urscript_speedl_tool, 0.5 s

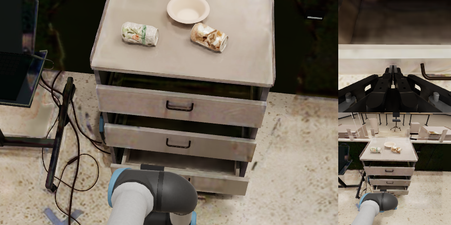R -61 1712 878, 7 80 60, 99 0 -12, 1. Camera 1098, 0 81 58, 100 0 0

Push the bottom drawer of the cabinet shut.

speedl(in_tool([0.034, -0.001, 0.005, 0.00, 0.00, 0.00]), a=5)
rq_move(254)
